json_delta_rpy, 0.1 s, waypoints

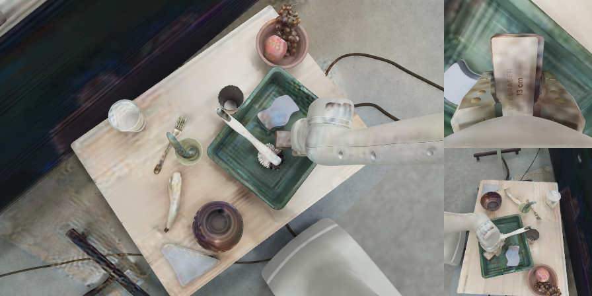R 474 -187 76, -2 -4 -100, -75 66 -2, 52. Camera 535 35 888, 8 -5 -100, -63 -78 -1

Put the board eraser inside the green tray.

{"arm": {"position": {"x": 0.2, "y": -2.9, "z": -9.9}, "rotation": {"roll": 0.9, "pitch": -0.3, "yaw": -2.3}, "grip": 0.08}}
